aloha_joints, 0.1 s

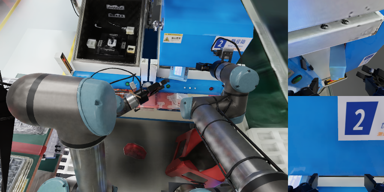R joints -82 -89 -129 -5 86 -174, 580 -324 259, 74 3 -67, 2 -100 -2, 88. L joints -94 -118 -126 -100 -36 -87, 532 -130 148, 52 -84 16, -31 -1 95, 88. Camera 41 -38 882, 49 1 -87, 7 -100 2
[-1.633, -2.062, -2.193, -1.749, -0.634, -1.521, 1.00, -1.437, -1.547, -2.251, -0.089, 1.500, -3.042, 1.00]

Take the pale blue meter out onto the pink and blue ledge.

[-1.633, -2.062, -2.193, -1.749, -0.634, -1.521, 1.00, -1.482, -1.701, -2.323, 0.225, 1.512, -3.081, 1.00]
